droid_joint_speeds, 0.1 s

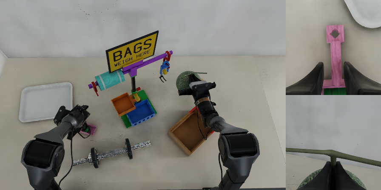R joints 4 109 -47 -10 -52 5, 499 -240 181, 97 19 -14, 20 -98 3, 5. L joints -13 107 -54 29 43 -106, 326 302 41, 12 33 -94, 94 -33 0, 27. Camera -2 -7 1046, 43 -1 -90, -2 -100 0

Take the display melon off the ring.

[0.18, -0.10, 0.23, -0.13, -0.12, 0.10, 1.00, 0.34, -0.11, -0.07, -0.63, -0.03, 0.90, 0.73]
